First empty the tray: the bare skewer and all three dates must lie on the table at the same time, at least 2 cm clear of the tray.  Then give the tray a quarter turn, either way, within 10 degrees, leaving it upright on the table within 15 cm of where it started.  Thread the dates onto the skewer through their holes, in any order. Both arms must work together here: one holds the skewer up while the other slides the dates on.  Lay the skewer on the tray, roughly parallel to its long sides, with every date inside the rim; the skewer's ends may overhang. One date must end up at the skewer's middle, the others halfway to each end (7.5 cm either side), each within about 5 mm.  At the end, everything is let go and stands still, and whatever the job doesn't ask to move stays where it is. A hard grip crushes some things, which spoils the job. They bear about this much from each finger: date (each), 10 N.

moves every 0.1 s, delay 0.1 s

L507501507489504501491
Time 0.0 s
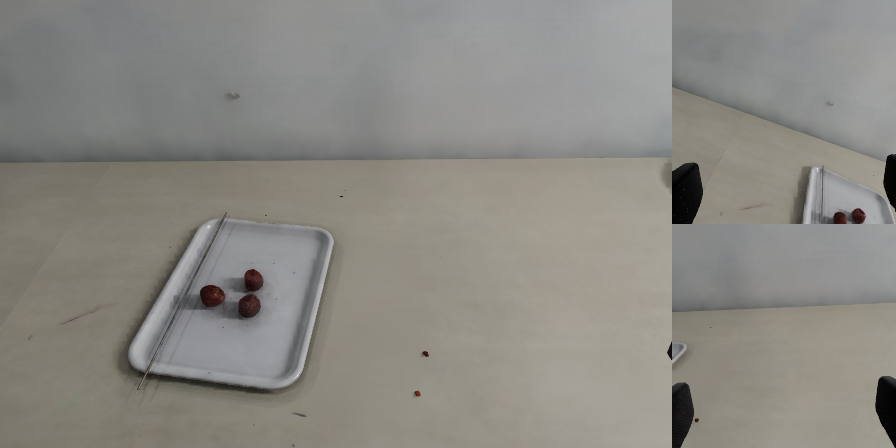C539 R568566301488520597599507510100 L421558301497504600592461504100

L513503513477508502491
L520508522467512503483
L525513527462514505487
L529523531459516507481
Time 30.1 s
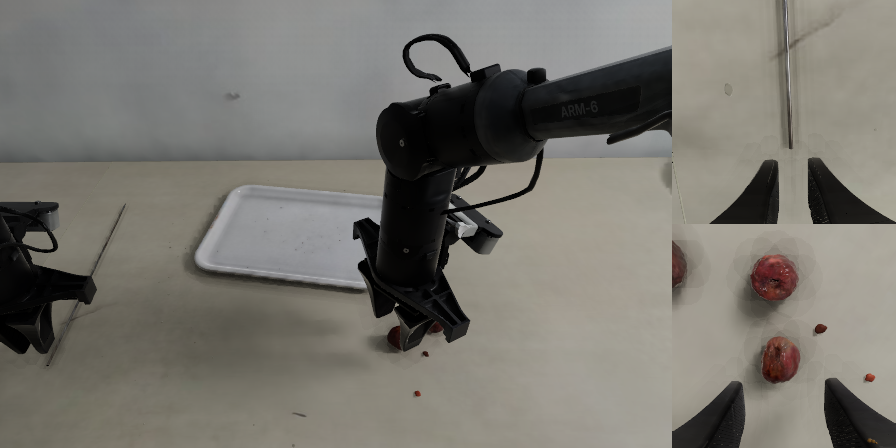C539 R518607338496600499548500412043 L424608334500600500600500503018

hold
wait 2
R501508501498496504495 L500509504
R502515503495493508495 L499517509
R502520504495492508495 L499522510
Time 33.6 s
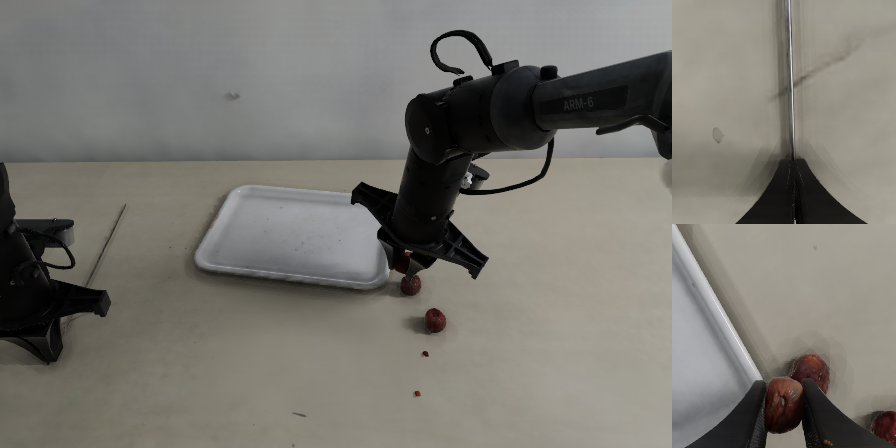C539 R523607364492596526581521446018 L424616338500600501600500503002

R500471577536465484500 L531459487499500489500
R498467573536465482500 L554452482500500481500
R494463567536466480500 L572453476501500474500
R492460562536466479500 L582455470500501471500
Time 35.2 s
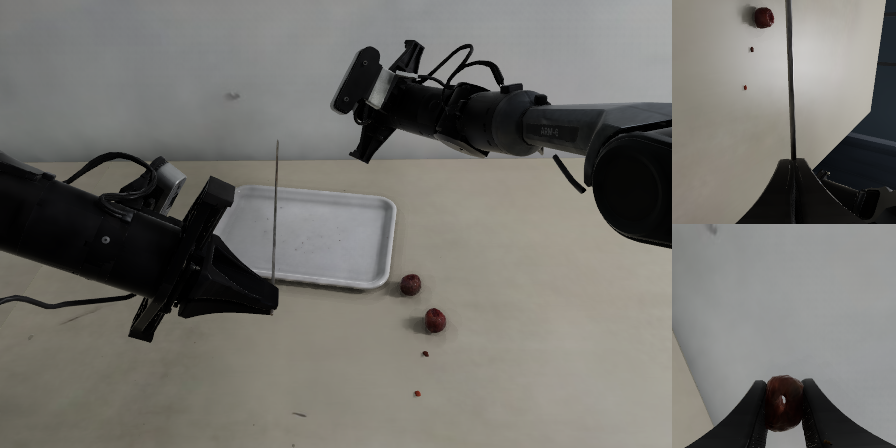C539 R508577417450525583544425549018 L489577322584554506553416506002

R474484487534472474500 L507483491502504495500
R475488483533472475500 L507483491502504495500
R474493477531474477500 L506486492502504496500
R473497473529475478500 L504491495501502498500
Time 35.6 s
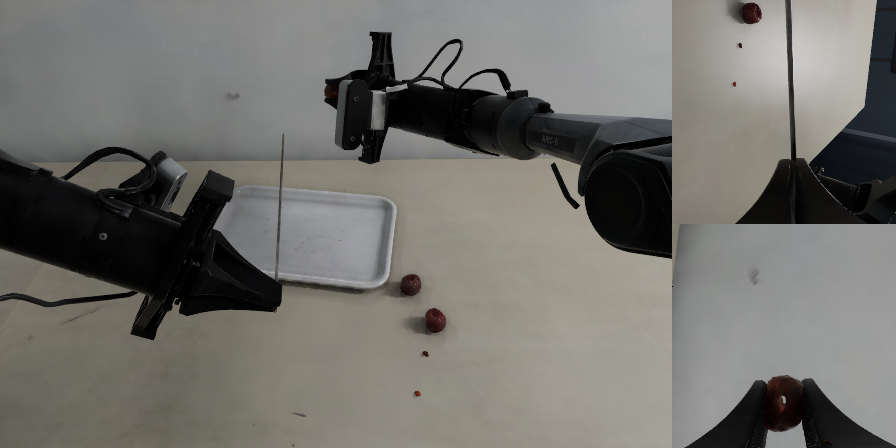C539 R500575414431515571506404527018 L490575321586552505551414505002

R471496470521483485500 L501496498
R468495470514489492500
R476493479507495497500
R482486486505497500500
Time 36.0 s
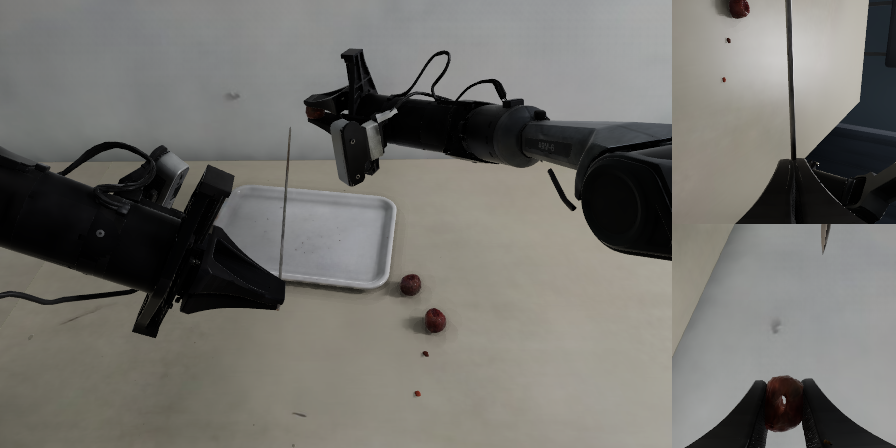C539 R494578406420516558483401505018 L491573320587550504550413502002

R491483494504498501500
R496483498503499502500
R497484499503499502500
R497484499503499502500
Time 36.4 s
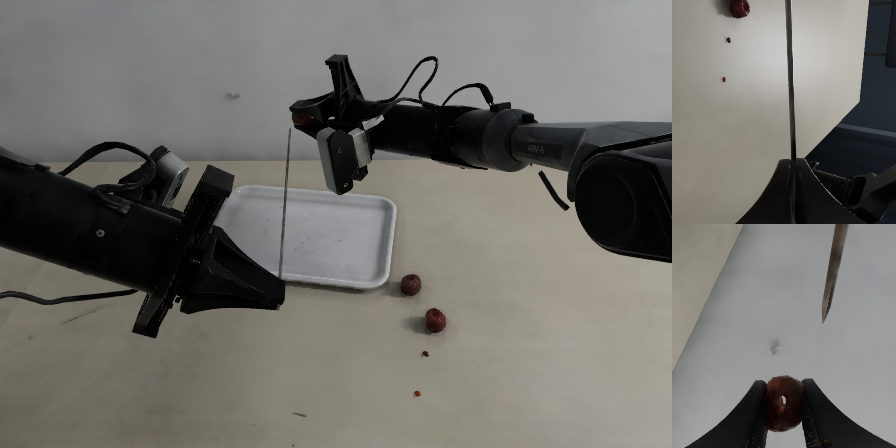C539 R489578403419516556482402502018 L491573320587550504550413503002

R498485499503499501500
R498488499
R498492499
R499497500
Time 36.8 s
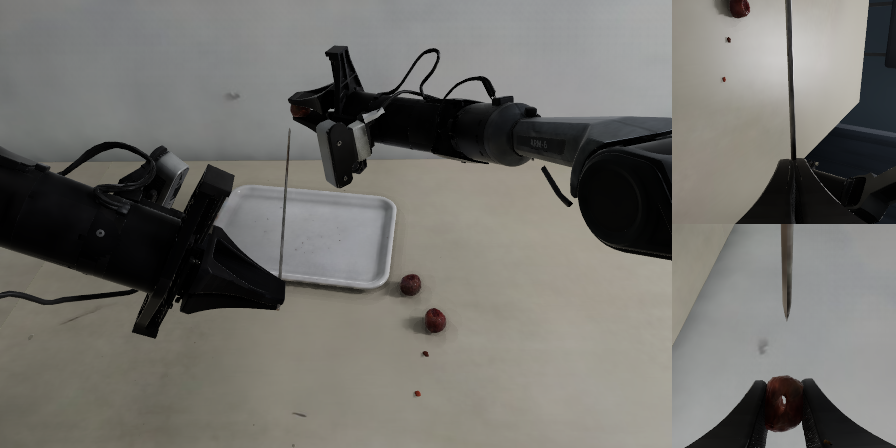C539 R489575403418514556483401501018 L491573320587550504550413503002

hold
hold
hold
R500502500
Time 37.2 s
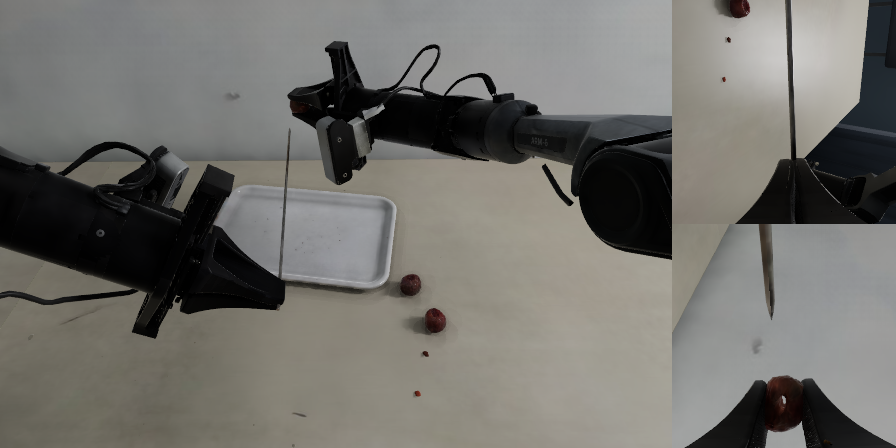C539 R489574403418513556483401499018 L491573320587550504550413503002

R500502500
R500502500
R500502500
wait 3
R497502495
R494503490
R493504485
R491502483
R492501483
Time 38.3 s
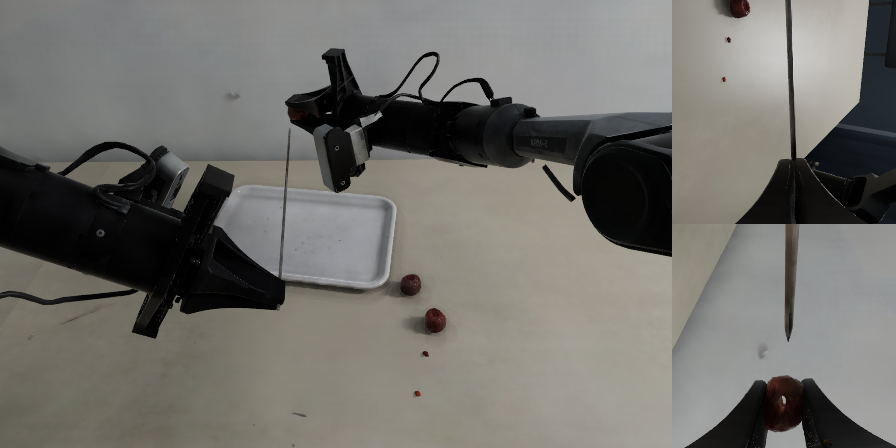C539 R488575400418514556482402499018 L491573320587550504550413503002

R493500483
R496500488
R498499493
R499498496
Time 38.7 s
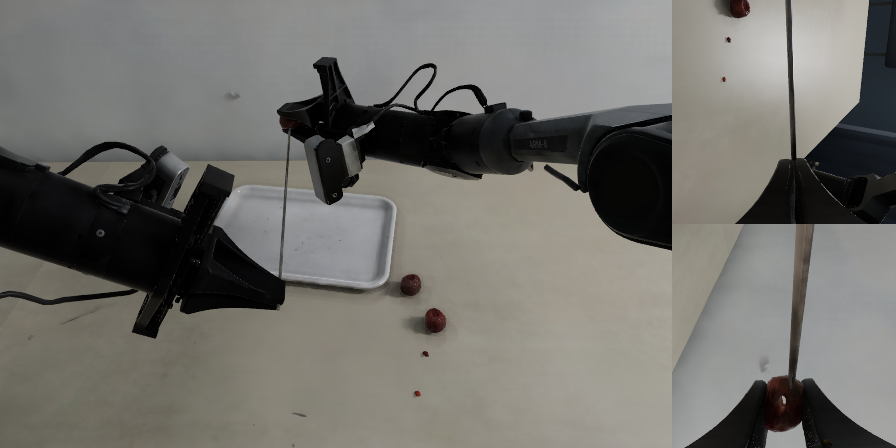C539 R486576396418514556482402499018 L491573320587550504550413503002

R500498498
R499498498
R499499498
R499499498
R499500498
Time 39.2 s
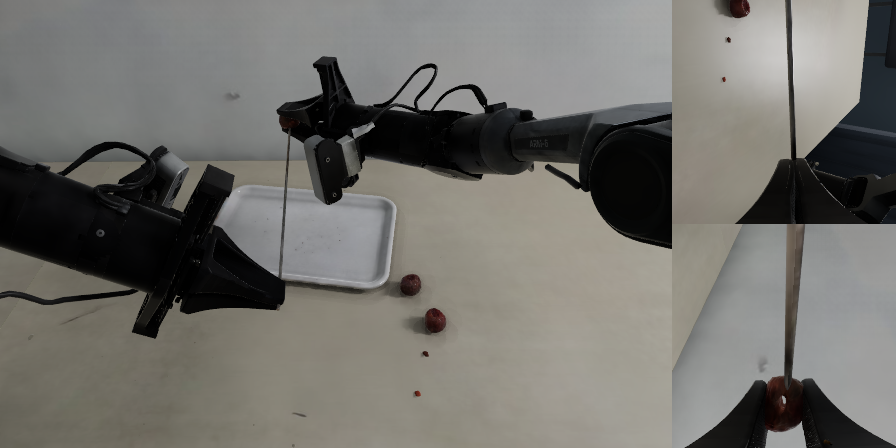C539 R486575396418514556483401499018 L491573320587550504550413503002

hold
hold
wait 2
R501498498
R502498496
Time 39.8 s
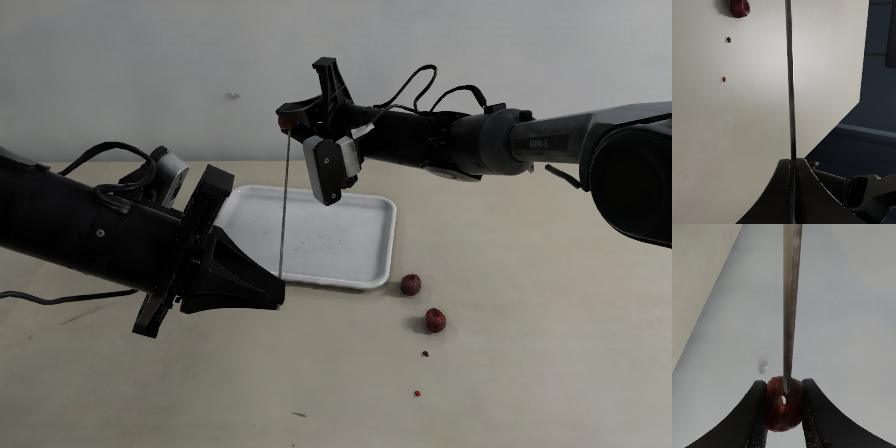C539 R486575395418514556483401499018 L491573320587550504550413503002

R502498494
R501499493
R501500490
R500500486
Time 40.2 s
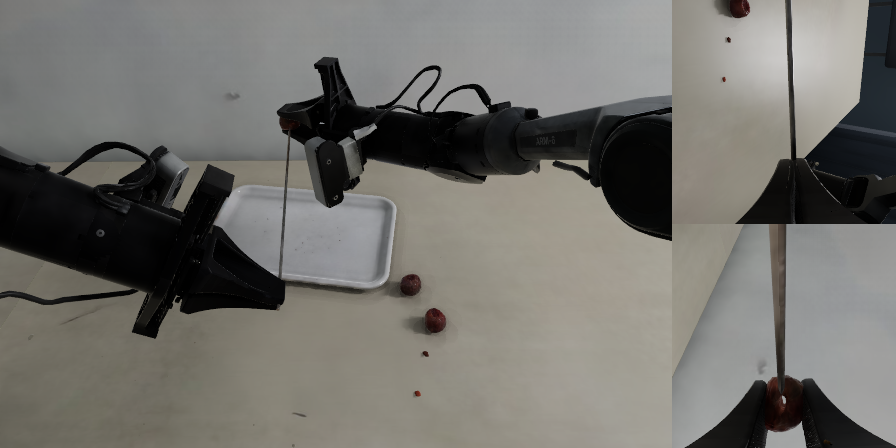C539 R486575393418514556483401500018 L491573320587550504550413503002

R499500474500500501500
R497500463
R498500455
R499499451
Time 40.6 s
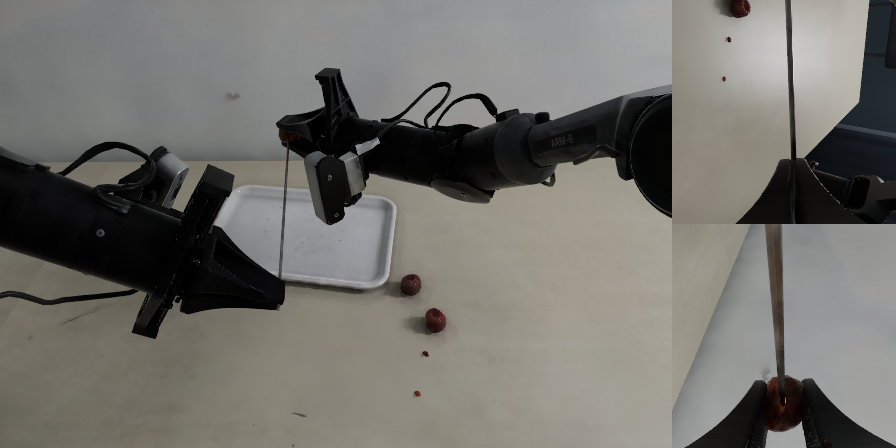C539 R487575384419514557483401501018 L491573320587550504550413504002

R499499449
R499500449
R499500449
R498500448
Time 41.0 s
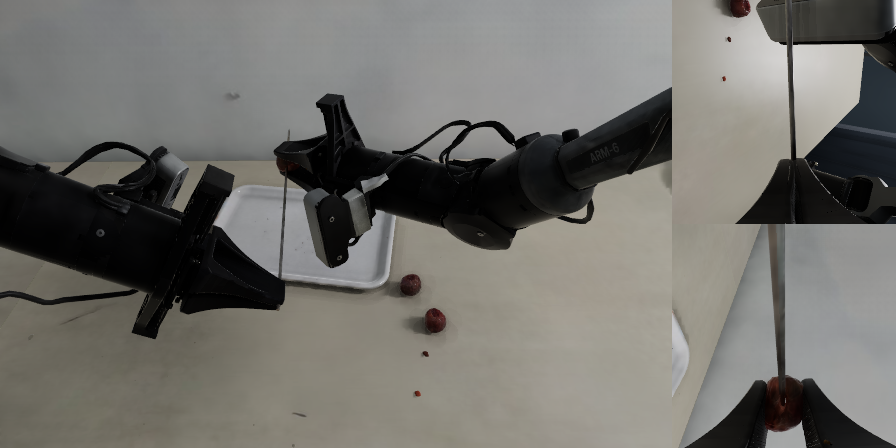C539 R488575368419514557483401501018 L491573320587550504550413504002

R498501448
R498501448
R498501448
R498501447
